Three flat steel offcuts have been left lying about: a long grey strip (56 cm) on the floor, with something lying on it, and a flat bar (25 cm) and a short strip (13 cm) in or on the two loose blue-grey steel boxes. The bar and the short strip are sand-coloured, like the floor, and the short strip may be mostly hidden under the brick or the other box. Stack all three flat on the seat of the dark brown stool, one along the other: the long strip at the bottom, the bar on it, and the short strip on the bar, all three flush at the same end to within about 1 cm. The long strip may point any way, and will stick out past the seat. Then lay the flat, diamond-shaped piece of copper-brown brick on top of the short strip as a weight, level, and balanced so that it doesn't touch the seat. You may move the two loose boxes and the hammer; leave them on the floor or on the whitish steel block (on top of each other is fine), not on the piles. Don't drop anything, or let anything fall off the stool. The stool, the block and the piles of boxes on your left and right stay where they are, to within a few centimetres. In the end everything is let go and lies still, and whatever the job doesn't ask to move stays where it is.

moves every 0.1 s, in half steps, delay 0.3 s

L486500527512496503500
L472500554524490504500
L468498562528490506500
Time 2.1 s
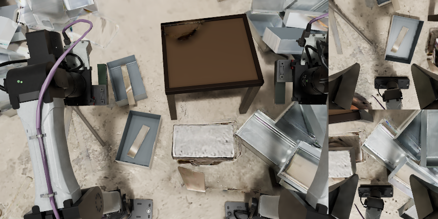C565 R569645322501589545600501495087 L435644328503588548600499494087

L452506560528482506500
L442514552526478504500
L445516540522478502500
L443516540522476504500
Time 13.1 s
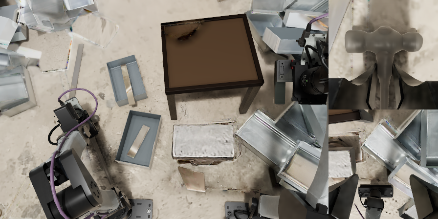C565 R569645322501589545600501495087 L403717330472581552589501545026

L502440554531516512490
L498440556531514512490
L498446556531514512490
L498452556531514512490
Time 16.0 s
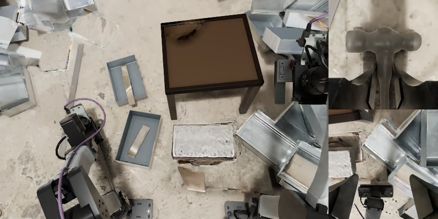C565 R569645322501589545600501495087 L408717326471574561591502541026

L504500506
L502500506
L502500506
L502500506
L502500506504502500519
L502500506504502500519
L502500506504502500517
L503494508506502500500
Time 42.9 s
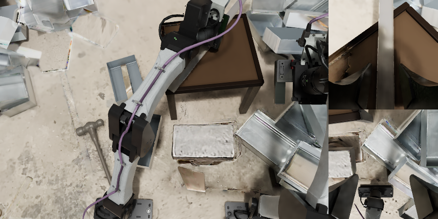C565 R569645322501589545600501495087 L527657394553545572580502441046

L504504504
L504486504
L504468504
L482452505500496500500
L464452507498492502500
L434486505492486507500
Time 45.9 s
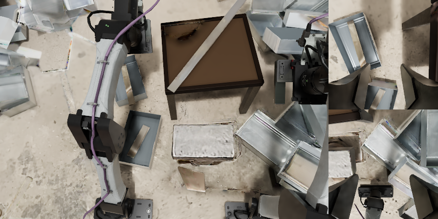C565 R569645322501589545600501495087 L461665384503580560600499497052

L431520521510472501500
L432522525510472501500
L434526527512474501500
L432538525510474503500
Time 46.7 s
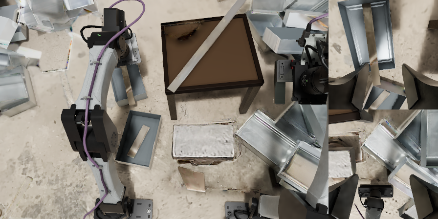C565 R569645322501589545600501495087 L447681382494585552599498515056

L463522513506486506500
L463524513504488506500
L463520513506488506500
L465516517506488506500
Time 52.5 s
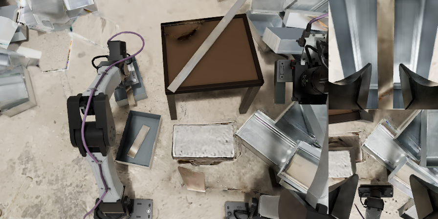C565 R569645322501589545600501495087 L439714380486587548597501525046

L501494508
L501494508
L500494506
L500494506
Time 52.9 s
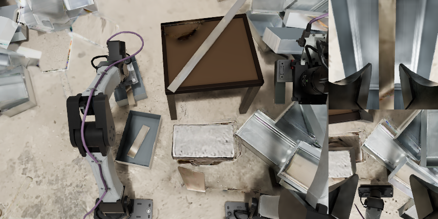C565 R569645322501589545600501495087 L438714381486586549597501526046

L500494504
L500496504
hold
hold
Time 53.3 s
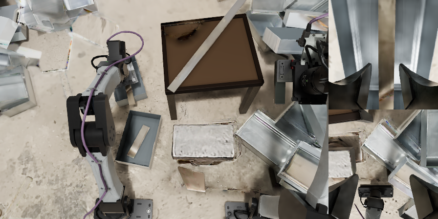C565 R569645322501589545600501495087 L438714381486586549597501526046

L500498500502500500460
L502498500500500500460
L502500500500500500472
L500500498500500500477
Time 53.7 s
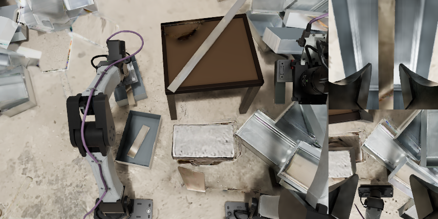C565 R569645322501589545600501495087 L438713382486586550597501526038

L500500498500500500477
L500500498500500500477
L502476496510500503490
L501454492519500507490
L503422488533500510490
L503388484543498515490
L507352489539504513490
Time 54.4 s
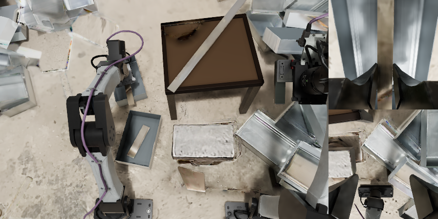C565 R569645322501589545600501495087 L438713382486585551597500526024

L519322509537510511490
L518350521531510508490
L528356504519520507490
L543360481506530506490
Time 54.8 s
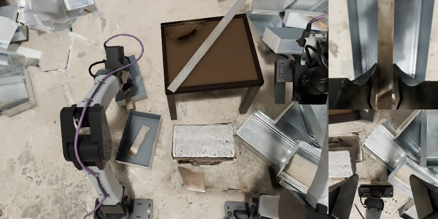C565 R569645322501589545600501495087 L439705377484580558597501525024

L557350462498542502490
L552370468502534500490
L555364462502538500490
L561372452498542500490
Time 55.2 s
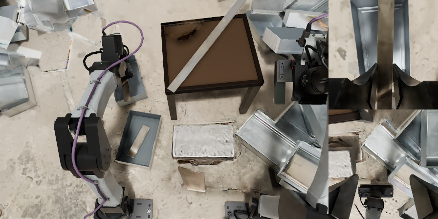C565 R569645322501589545600501495087 L442690379488576564599502517024

L568364445496548498490
L580360444498552496490
L586366442498552496490
L601378457504552498490
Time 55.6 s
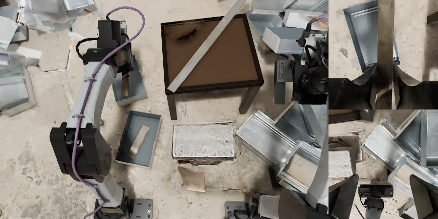C565 R569645322501589545600501495087 L449674376499577563600502500024

L612394474510550497490
L615436484508548497490
L609468484504544498490
L599482483504538498490
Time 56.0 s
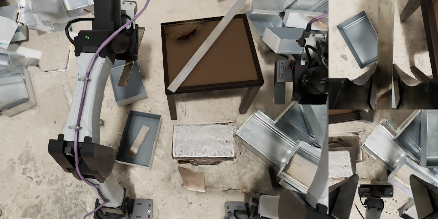C565 R569645322501589545600501495087 L461651373515574566597501477024

L595486485506536498490
L591482487510534495490
L584480490512532495490
L574476495514528495490
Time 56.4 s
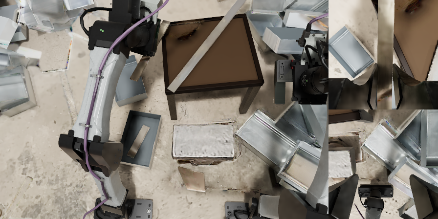C565 R569645322501589545600501495087 L477647373528573563591501458024

L552474502514520495490
L542480503512516495490
L538482503512512493490
L538482501510512493490
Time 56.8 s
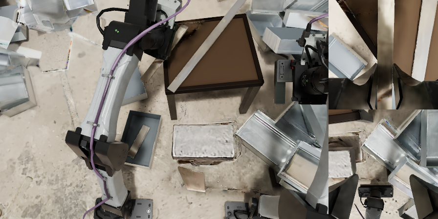C565 R569645322501589545600501495087 L488649370536573558584501446024

L540486499510512493490
L538492497508512495490
L536496497508510495490
L534498498506510496490
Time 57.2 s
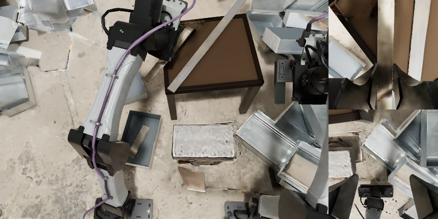C565 R569645322501589545600501495087 L490650370538574556583501444024

L532498498506510496490
L528490500508508495490
L524488502508508495490
L522488502508508495490
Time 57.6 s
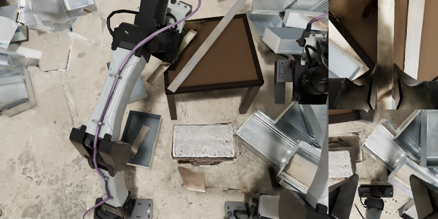C565 R569645322501589545600501495087 L493652369539575554581500442024

L520488505508506495490
L520488505508506495490
L520488505508506495490
L518488503508506495490
L514490501506504496490
L506492500
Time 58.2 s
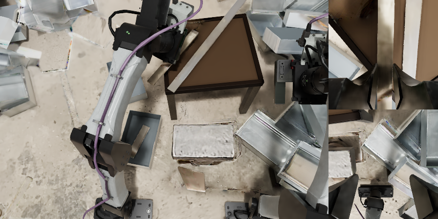C565 R569645322501589545600501495087 L494652369539574554581500441024

L502490500
L500488498
L498488498
L498490496
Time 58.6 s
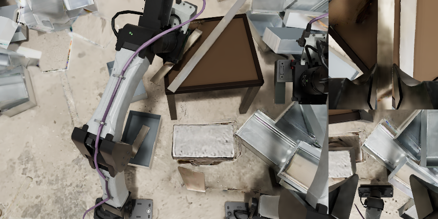C565 R569645322501589545600501495087 L496652369542573555579500439024

L498490496
L498490496
L498490496
L498490496
L498490496
L498492496
L498492496
L498492496
L498496498
hold
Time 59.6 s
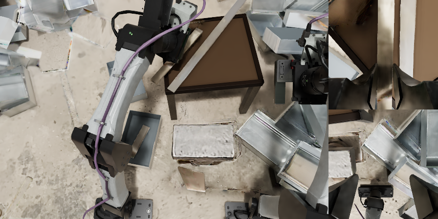C565 R569645322501589545600501495087 L496651370542572555579500439024

hold
hold
L523502506504494498490
L545502513510490493490
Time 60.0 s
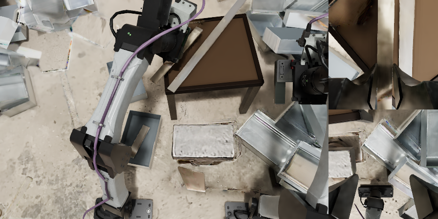C565 R569645322501589545600501495087 L496650369542571556579501439024

L545502515510488493490
L543508509508492495490
L531506508508492497490
L523510508506494500490
L522508504506494500490
L516508505506494500490
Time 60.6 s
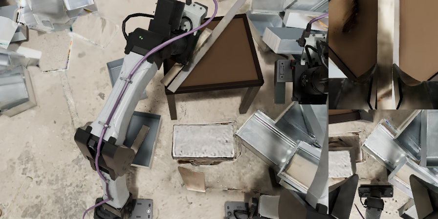C565 R569645322501589545600501495087 L504652368545570556579499438024

L511510507504494500490
L505508508504494500490
L499508508504492502490
L496512506502492502490
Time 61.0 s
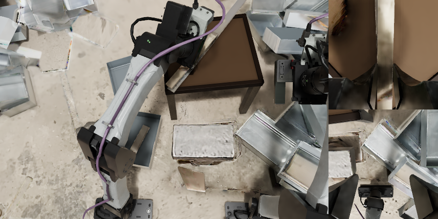C565 R569645322501589545600501495087 L508654367546570555578499437024

L496512504502492502490
L496506506504492502490
L496500506504494502490
L499496508504494500490
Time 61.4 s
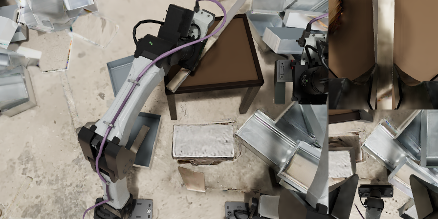C565 R569645322501589545600501495087 L508657366545571555578499437024

L497496508504494500490
L497496508504494500490
L497496508504494500490
L497496508504494500490
L498498506504494502490
hold
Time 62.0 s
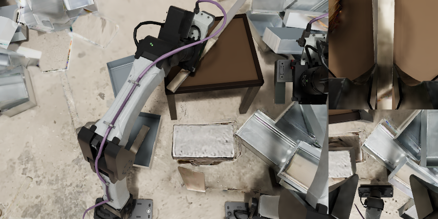C565 R569645322501589545600501495087 L508657366545571555578499437024

hold
hold
hold
hold
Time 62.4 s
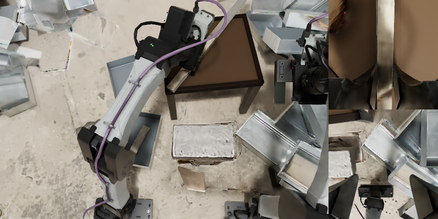C565 R569645322501589545600501495087 L508657367543570557580501439024

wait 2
L500502500
L500504500
L500504500
L500504500
L500504500
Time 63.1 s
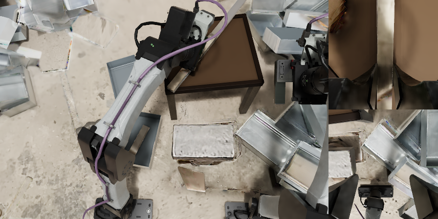C565 R569645322501589545600501495087 L508657367542570558580501440024

L500504500
L500504500
L500504500498502500521
L500504500498502500521
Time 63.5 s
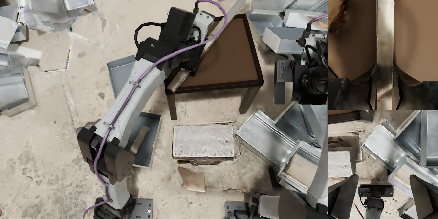C565 R569645322501589545600501495087 L508658367543570558580501440024

L500504500498502500519
L498512496
L498520496492502503500
L498520496492500503500
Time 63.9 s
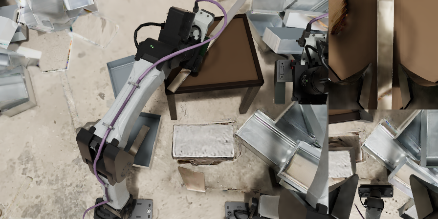C565 R569645322501589545600501495087 L508656368543568559580501440043

L498520496492500503500
L498500496492500503500
L498480496492500503500
L482464479494500502500
L465468460490500505500
L443498436485500509500
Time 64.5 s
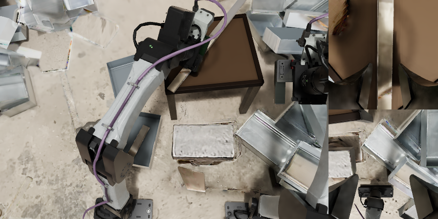C565 R569645322501589545600501495087 L508654368544567560580502440044

L428496423486500507500
L420492417490500505500
L441496438494502504500
L448510444492502505500
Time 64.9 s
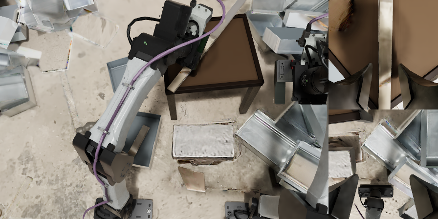C565 R569645322501589545600501495087 L505649364543568559580501440044

L446526442490502507500
L431532435488502507500
L448518450492502505500
L448518452496502502507
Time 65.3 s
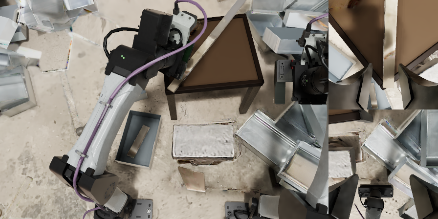C565 R569645322501589545600501495087 L495646354542569560581501442044

L448534450496502502507
L442548450494500504500
L447548464
L454550473506502500500
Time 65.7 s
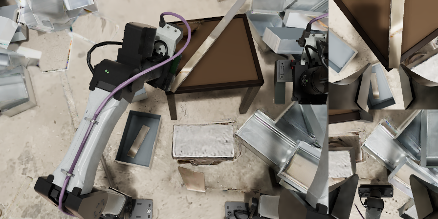C565 R569645322501589545600501495087 L486648346540571558582501443049

L463552481508502499500
L467558484508502499505
L471558490510502499505
L469560492510502499500
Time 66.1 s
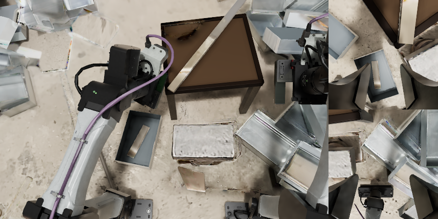C565 R569645322501589545600501495087 L476657338537573557584501445050

L467564490508502499500
L467564490508502499500
L467568486508502499500
L479548493508504499500
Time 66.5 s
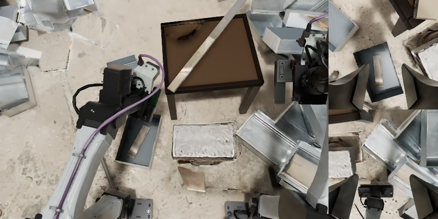C565 R569645322501589545600501495087 L470668334535573558585502447055

L477546494508504499500
L474550496508504499500
L465568486506502502500
L477552490
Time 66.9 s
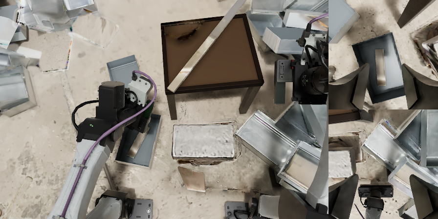C565 R569645322501589545600501495087 L464678330533574559586502449055

L481548489504502500500
L481546493502498500500
L477554488500496500500
L479552485498496500500
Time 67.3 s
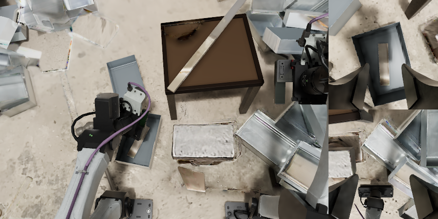C565 R569645322501589545600501495087 L459688327532574560587503450055

L485536491
L491528493500502498500
L497526492498502498500
L499528490
